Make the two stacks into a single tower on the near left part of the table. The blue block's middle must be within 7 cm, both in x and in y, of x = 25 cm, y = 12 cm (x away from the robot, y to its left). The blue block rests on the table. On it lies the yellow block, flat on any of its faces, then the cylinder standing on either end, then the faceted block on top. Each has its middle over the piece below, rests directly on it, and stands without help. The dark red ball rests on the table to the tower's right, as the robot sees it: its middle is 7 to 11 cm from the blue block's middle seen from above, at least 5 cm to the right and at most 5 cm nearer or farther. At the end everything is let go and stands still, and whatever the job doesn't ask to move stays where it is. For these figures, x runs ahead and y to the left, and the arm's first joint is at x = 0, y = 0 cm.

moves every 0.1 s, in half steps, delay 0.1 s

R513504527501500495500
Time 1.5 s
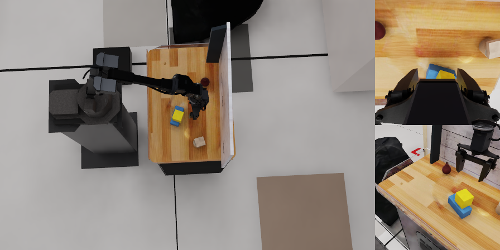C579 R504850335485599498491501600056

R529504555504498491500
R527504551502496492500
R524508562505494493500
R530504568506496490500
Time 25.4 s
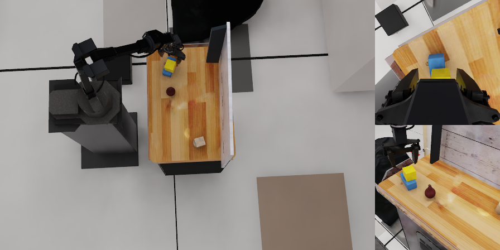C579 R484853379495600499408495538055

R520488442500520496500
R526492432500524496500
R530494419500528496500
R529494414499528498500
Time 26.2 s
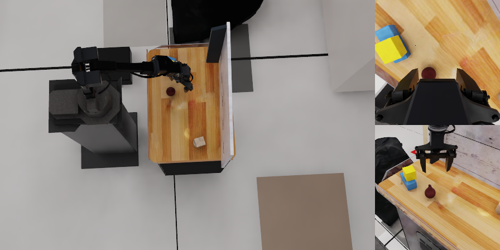C579 R493851355496600501423497564055

R527494430502526499500
R529496417502530499500
R526496412500530500500
R524496413500530500500
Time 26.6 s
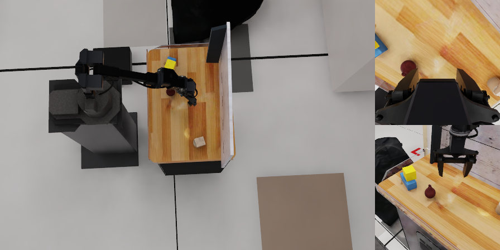C579 R497851343497600501432497573055

R524498413500530500500
R515498438500520500500
R516502440500520500500
R520502431500526500500
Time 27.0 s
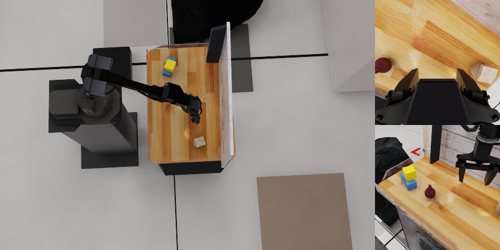C579 R502851331498600501443498582055

R520506422500528500500
R511506438500522500500
R508506449501518502500
R511504455500516500500
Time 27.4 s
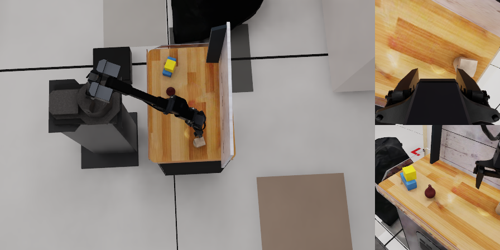C579 R505853320498600502453498588055

R508506458500516500500
R507504464500516500500
R507502468500512500500
R506500471500510500500
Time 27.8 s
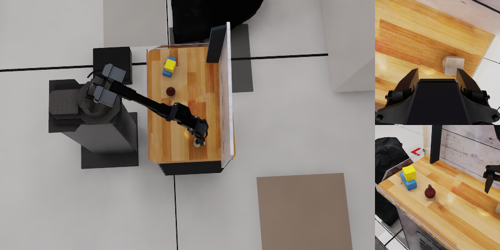C579 R507854315498600502459497591055

R504502475500510500500
R504500475500510500500
R504498475500510500500
R503500477500510500500
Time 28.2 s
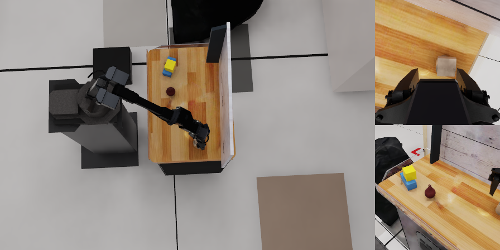C579 R508855312498600502462497592055

R502498483500510500500
R501496486500506500500
R500494488
R501494490
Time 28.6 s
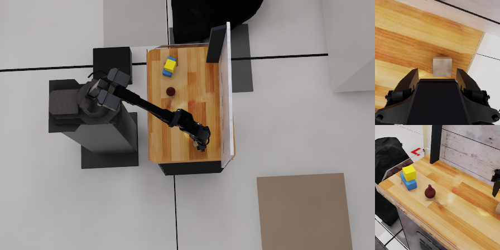C579 R508856311498600502464497593055

R499494489
R500494488
R500496493
R500498496
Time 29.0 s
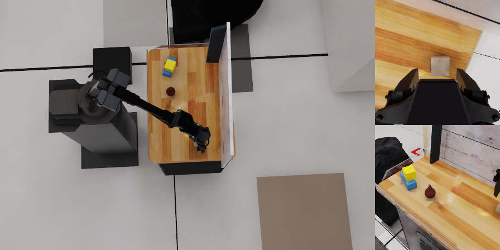C579 R509855310498600502465497594055

hold
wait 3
R498520501
R497534502
R494542501
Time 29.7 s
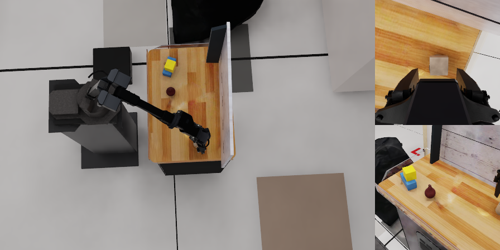C579 R509856309498600502466498594055

R494528501
R494526501
R498524501
R497526502
